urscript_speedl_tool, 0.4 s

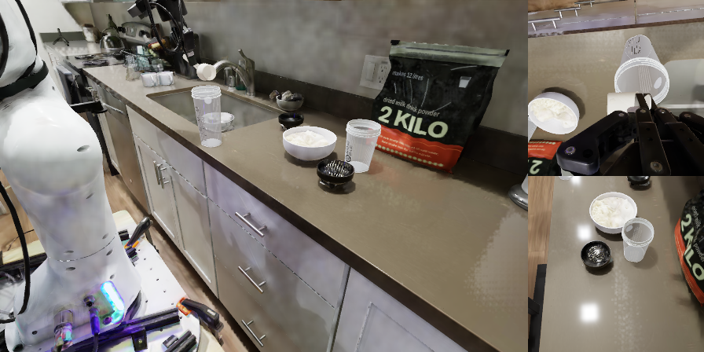R -211 141 903, 26 97 4, -52 10 85, 3. Camera 415, 0 51 86, 100 0 0

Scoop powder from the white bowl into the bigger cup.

speedl(in_tool([0.004, 0.054, 0.023, 0.86, -0.03, -0.19]), a=5)
rq_move(254)
